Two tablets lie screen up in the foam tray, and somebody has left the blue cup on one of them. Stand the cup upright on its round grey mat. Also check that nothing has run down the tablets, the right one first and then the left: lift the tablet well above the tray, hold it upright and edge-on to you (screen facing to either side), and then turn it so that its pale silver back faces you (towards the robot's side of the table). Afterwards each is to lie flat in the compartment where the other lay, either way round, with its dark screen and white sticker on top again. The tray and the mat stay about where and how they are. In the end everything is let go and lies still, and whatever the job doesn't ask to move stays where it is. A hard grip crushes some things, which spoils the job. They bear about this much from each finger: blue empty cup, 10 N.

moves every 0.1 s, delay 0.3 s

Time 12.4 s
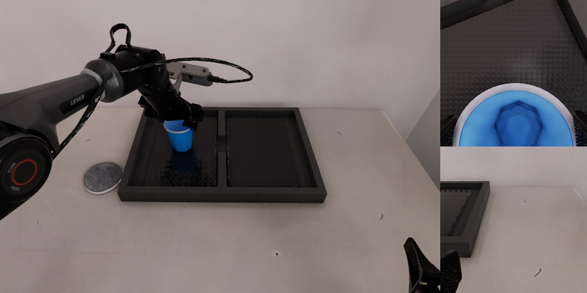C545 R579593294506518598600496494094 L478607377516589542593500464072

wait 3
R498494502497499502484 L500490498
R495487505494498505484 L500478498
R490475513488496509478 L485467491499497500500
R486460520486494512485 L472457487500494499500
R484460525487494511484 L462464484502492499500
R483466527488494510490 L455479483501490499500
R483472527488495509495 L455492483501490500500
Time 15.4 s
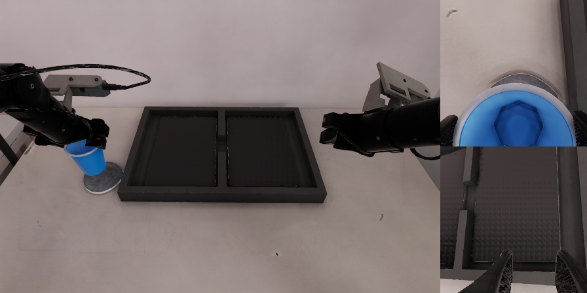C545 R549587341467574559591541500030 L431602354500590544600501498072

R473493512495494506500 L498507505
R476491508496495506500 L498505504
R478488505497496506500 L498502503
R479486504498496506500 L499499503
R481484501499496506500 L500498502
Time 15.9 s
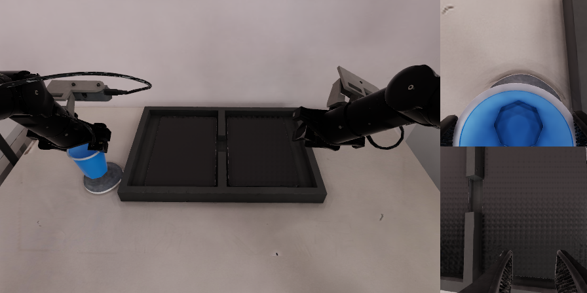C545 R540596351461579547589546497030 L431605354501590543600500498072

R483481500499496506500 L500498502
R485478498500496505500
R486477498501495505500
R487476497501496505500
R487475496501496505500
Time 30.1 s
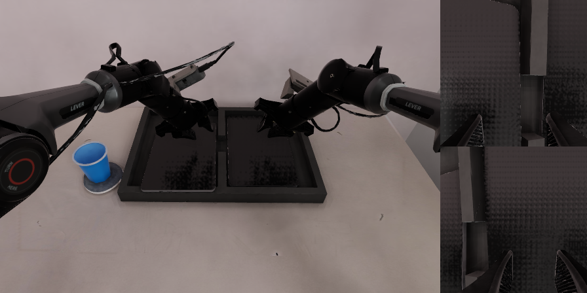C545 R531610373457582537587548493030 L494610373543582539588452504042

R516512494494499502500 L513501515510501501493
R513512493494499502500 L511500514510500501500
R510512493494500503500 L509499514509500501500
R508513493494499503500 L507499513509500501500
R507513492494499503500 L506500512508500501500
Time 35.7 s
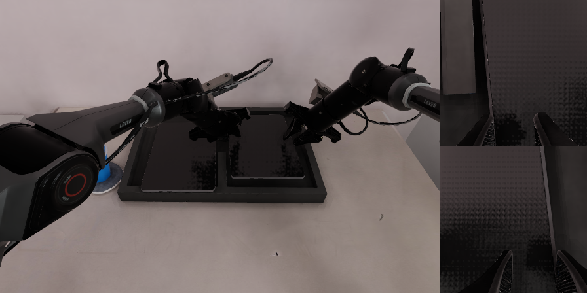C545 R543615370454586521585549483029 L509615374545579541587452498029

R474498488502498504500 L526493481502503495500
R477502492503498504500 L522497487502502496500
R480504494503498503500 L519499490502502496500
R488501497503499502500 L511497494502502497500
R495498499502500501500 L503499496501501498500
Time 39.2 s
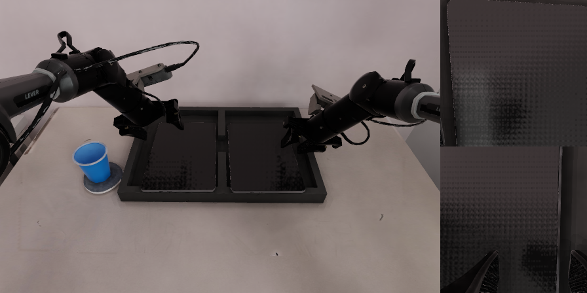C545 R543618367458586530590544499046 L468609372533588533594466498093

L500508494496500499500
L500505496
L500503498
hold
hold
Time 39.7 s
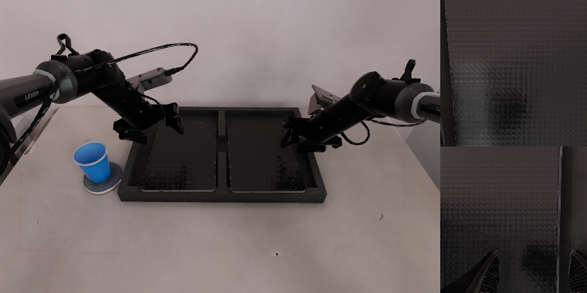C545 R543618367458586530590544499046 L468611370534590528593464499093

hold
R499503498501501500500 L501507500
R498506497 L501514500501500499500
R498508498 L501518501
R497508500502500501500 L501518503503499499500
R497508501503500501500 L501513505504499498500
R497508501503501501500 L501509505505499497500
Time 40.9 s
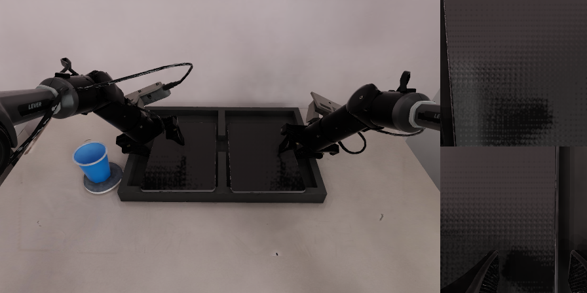C545 R542621366458584535589545499046 L468619368540587529591459500093

R500500500500500500500 L500500500500500500500
R500500500500500500500 L500500500500500500500
hold
L502500499
L502500499
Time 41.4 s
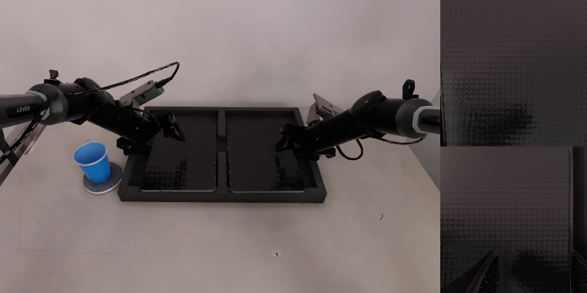C545 R540621366453580538586551499046 L469617369547581534586450499093

R497499500 L504499499500500499500
R496498500500499502500 L506497500501500498500
R493497498500498504500 L510497499501500496500
R489497497500498506500 L514496499501501494500
R484496496500498507500 L518495498502501493500
R480495494500498507500 L522494497502502493500
R481489495501498507500 L522489497503501493500
R482484496502498507500 L522483497503501493500
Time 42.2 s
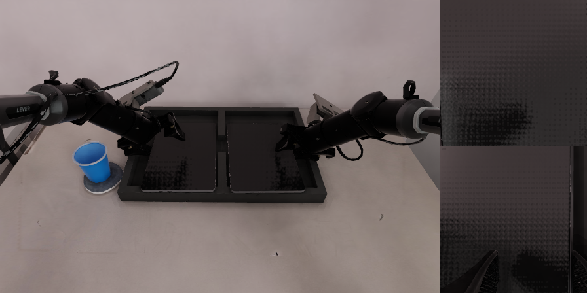C545 R540620366451578538585553499046 L470617369549580535585448500093

R483477496502498509500 L520476496503501492500
R483470497502498510500 L519469496503501491500
R484464497502498511500 L517462497504501489500
R483460497502498512500 L517457497504501488500
R482460496501498515500 L517457496503501485500
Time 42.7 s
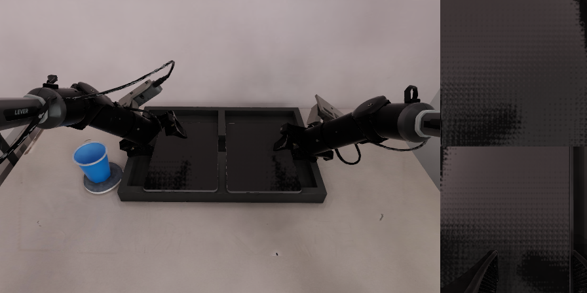C545 R539619366448575541581559496047 L471615370552576538582443502094

R482462496501498517500 L517458495502502483500
R482464495501498519500 L516461495502502481490
R481465494501497519500 L516464494502502481490
R481468493500497519500 L517467493502501481485
R480470492500497519500 L518469493502501481489
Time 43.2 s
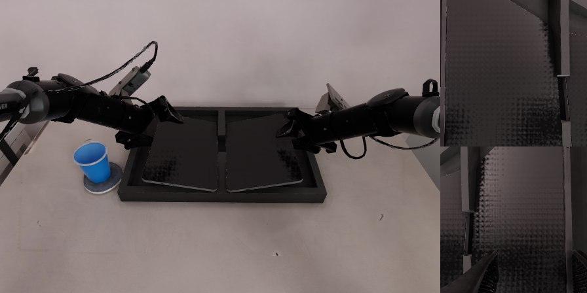C545 R538609367440566545572569494047 L470606371560567543573432505090

R475478491499496517500 L525477492501503482485
R470485489498495515500 L531484490500505484489
R465490487498493513500 L537490488500507486485
R461494486498492512500 L540496487499508487489
R465496486498492511500 L537498487499509488485
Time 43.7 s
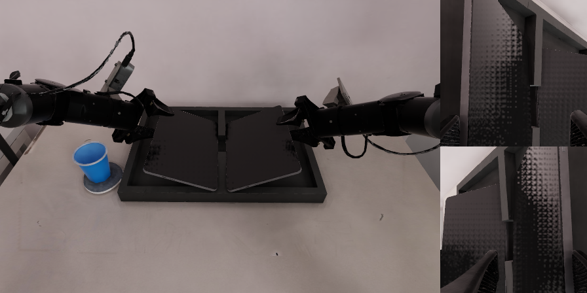C545 R537603368433556549560579492047 L469602372566558547562422508068

R471497486498492510500 L530497488499508489489
R481497489498493509487 L521495490500507489483
R486498490499494509487 L516494491500506490487
R489499491499494508481 L513494492501506491481
R491499491499494508486 L511493493501505492487
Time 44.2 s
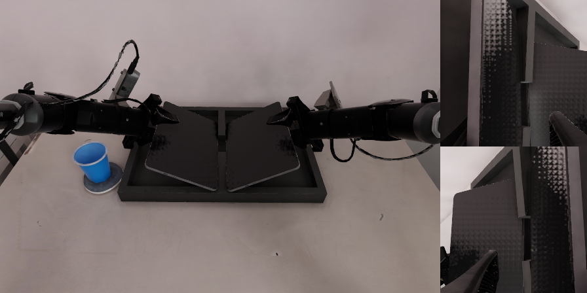C545 R531604368430551549554583491041 L474605371571553547556418509040

R490496491499494507493 L512491493502505493494
R490495492500494507487 L512489493502505493487
R492494493500494507488 L510489494502505493487
R492494493500494506494 L510489494502505493494
R493492494500495506489 L508489495502505494489
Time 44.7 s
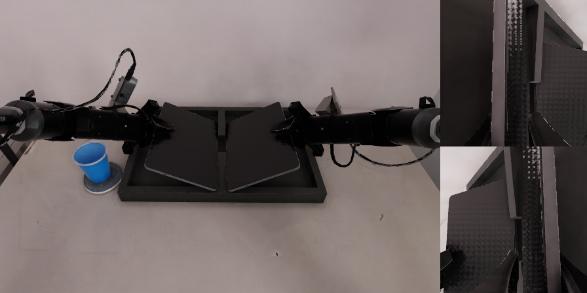C545 R533607368430551550554584490016 L472608371571552547555417510015

R495490494500495506490 L506489495502505495490
R497492494501495505492 L505491495501504496491
R497496494499496504493 L503495495499503497493
R496496494499496504493 L502496495499502496493
R496495494499496504493 L503496495499502496493
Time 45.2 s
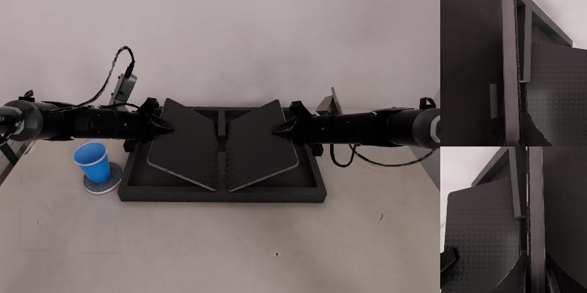C545 R532606368428549549552585491008 L473606371573549547552415507008

R496495494499496504493 L503496494499502497493
R496496494499496504493 L502496495499502496493
R496496494499496504493 L502496495498502496493
R495496494500496504493 L503496495499502497493
R495496495500497503493 L504496496499502497493
R495496497500498503493 L505496497
R494496497 L505496498
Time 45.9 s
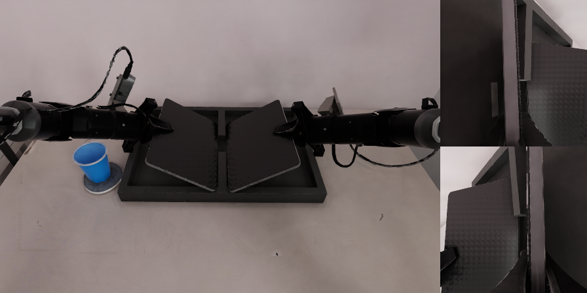C545 R533606367427548548551586491008 L472606370574549546552415507008

R494496497 L506496498
R495496498 L506497498
R495496498 L505497499
R496496499 L504497499
R497496500 L503497500
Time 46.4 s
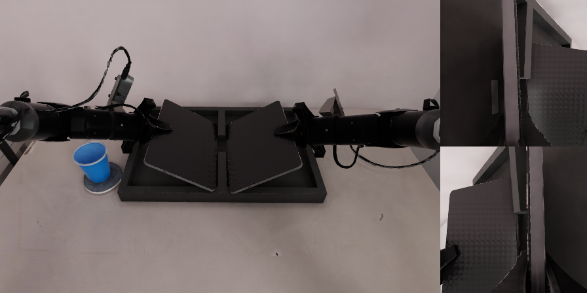C545 R533606366426548547550586492008 L472606370574549546551414508008

R497496500 L503497500
R497496499 L503497500
R497497500 L502497500
R497497500 L502497501
R497497500 L502497501
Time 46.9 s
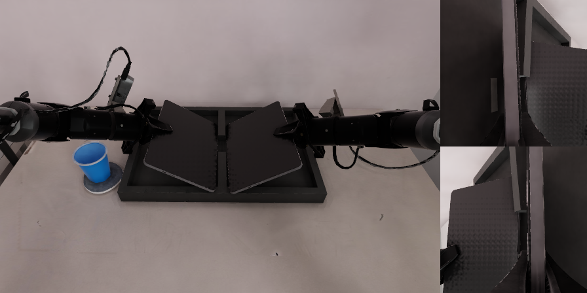C545 R533606366426548547550586491008 L472606369575548545550414508008

R497497500 L502497501
R498497500 L502498501
R498497499 L501497501
R498498500 L501498501
R500487502501498499493 L501498501
R503476504502496497493 L501498501
R512458507504495493493 L501498501
R520443509506494489493 L501498501
R524440505505496484493 L501498501
R526445503504499480493
R527464503503505476493
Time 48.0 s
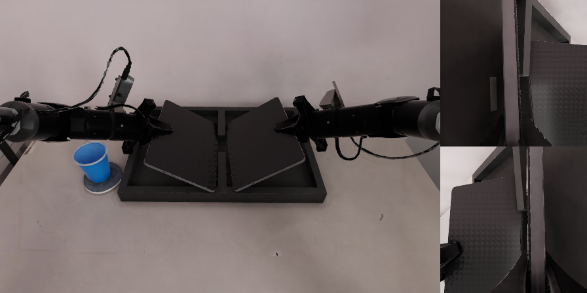C545 R534599367425552541555583495008 L473606369575548545550414508008

R526478505503508475493
R523484508506511475493
R520484511509512476493
R519480516513513477493
R518477519516514478493
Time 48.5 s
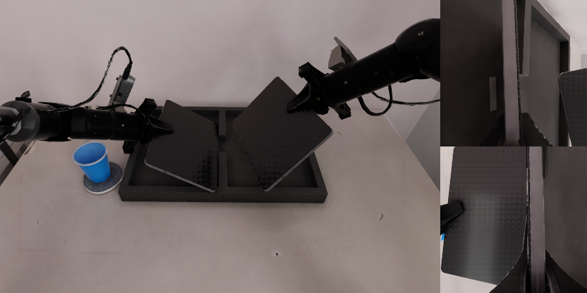C545 R536585359436572528575566502008 L473606369575548545550414508008

R517473522520514479493
R517470524523514479493
R516464527527513480493
R516460527528512481493
R516454528530512483493
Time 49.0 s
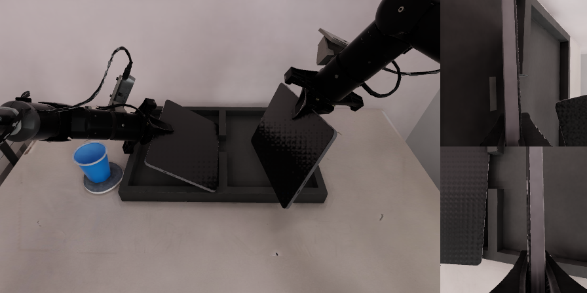C545 R536580351467590529594534500008 L473606369575548545550414508008

R517449528532512483493
R517444527533512485493
R518439526534511486493
R518434524535511487493
R519430523536511488493
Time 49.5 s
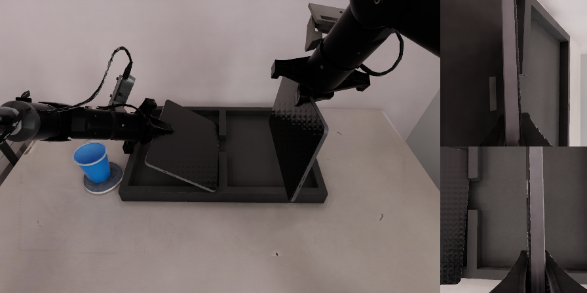C545 R535569349492587549599511497008 L473606369575548545550414508008

R519445523529508491493
R520460524522506493493
R520472525517505493493
R519477526515504493493
R518478525515503493493
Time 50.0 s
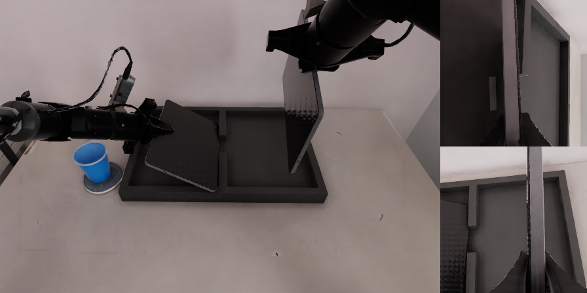C545 R535554349503574568599505491008 L473606369575548545550414508008

R519478525515503493493
R517479524514503493493
R512481522513501494493
R507483519512500496493
R502486515510499497493
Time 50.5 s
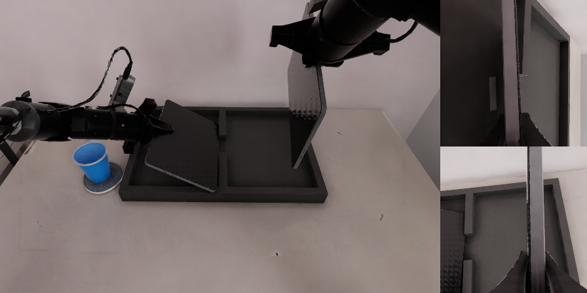C545 R536553350506572569599503489008 L473606369575548545550414508008

R497488512508498498493
R494490510507497500493
R492492508506496501493
R493493506505497501493
R495496503503498501493
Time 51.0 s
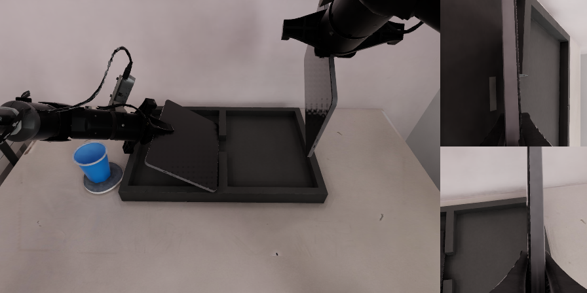C545 R541550353513567573599497485008 L473606369575548545550414508008

R498498501
R498500500
hold
hold
R494507493496500507493
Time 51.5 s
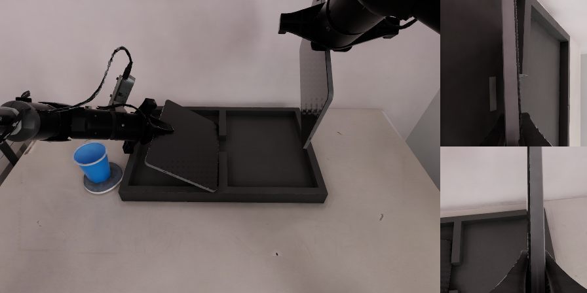C545 R540548355511564576599499487008 L473606369575548545550414508008

R489514487491501515493
R485518482488501520493
R485518479486502523493
R485514478486503523493
R484511477486503524493
R482509476486503524493
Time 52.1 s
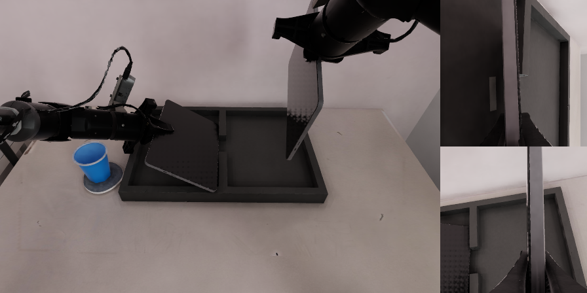C545 R536553352502571570598511486008 L473606369575548545550414508008

R481508475485504524493
R478507474484504525493
R477506473483503525493
R476504472482503525493
R475503472482503525493
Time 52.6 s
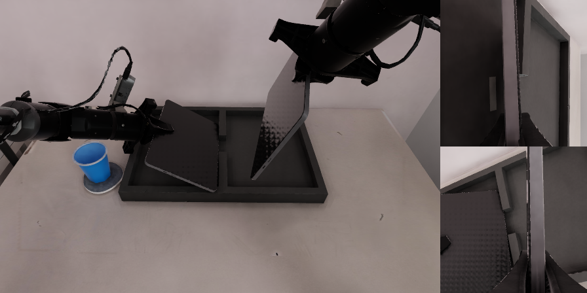C545 R529558343482580557589538475008 L473606369575548545550414508008

R474502471481503525493
R473502471480503525493
R471501471479503525493
R470499471478503525493
R470497471477503525493
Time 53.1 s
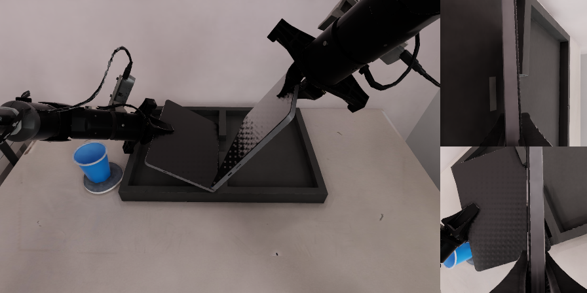C545 R523560335464582544574554460008 L473606369575548545550414508008

R470496470476503526493
R471494470475503526493
R470493470475503525493
R470491472475503525493
R470490473474503525493
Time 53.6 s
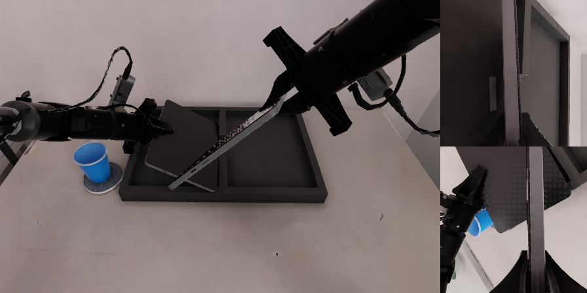C545 R515562327447580529557559442008 L473606369575548545550414508008

R471488474473503526493
R471486474472504526493
R472484475471504526493
R472482477471504526493
R473480478470503526493
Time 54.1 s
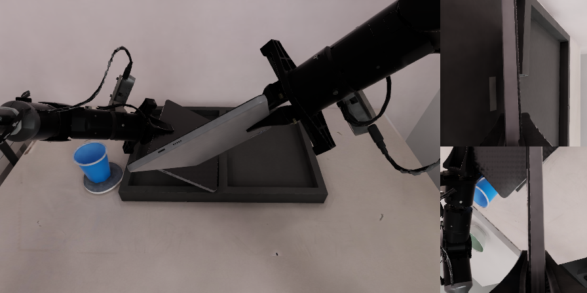C545 R509563321433573516539552424008 L473606369575548545550414508008

R474479479470503526493
R476478481469503526493
R476477483468504526493
R478475485468504527493
R479473486468504528493
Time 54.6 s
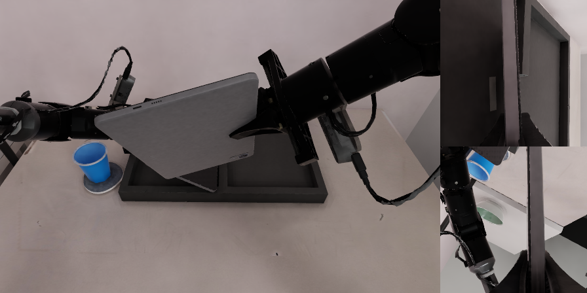C545 R504562317421561507521537410008 L473606369575548545550414508008

R480471487468503528493
R482469489467503528493
R485470489474500524493
R488472489481498521493
R490473488486496518493
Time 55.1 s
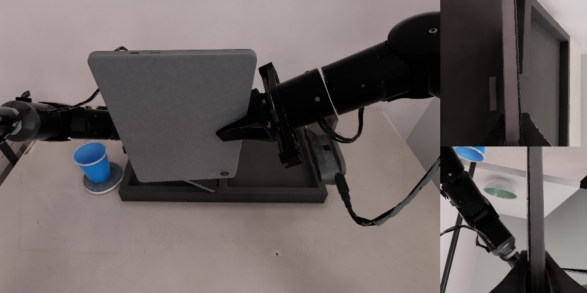C545 R499560317411546503504514401008 L473606369575548545550414508008

R490474487487495517493
R490474486488495516493
R490474486488495516493
R491474486489495516493
R492476487490495514493
